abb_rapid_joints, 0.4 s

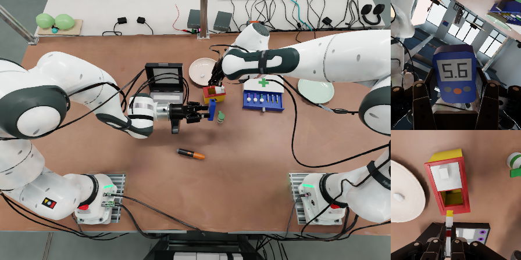R joints 33 28 9 -107 29 149 108, 509 -28 160, 1 42 -91, -100 2 0, 10. L joints -25 26 -13 -136 -125 105 -42, 331 -8 197, -2 -100 0, 87 -2 -50, 56. Camera -11 32 940, 33 2 -95, -1 -100 -3
T_ROB_R: MoveAbsJ [33.2,27.6,8.6,-107.2,28.9,148.6,107.8], vmax, fine, tool0;
T_ROB_R: g_MoveTo 10.4;
T_ROB_L: MoveAbsJ [-25.1,25.7,-13.3,-136.4,-124.5,105.0,-42.3], vmax, fine, tool0;
T_ROB_L: g_MoveTo 56.1;

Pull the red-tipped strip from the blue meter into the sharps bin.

T_ROB_R: MoveAbsJ [32.6,29.4,9.2,-107.9,30.2,150.6,105.8], vmax, fine, tool0;
T_ROB_R: g_MoveTo 0.0;
T_ROB_L: MoveAbsJ [-24.8,19.4,-10.7,-137.6,-114.7,115.6,-47.8], vmax, fine, tool0;
T_ROB_L: g_MoveTo 13.7;
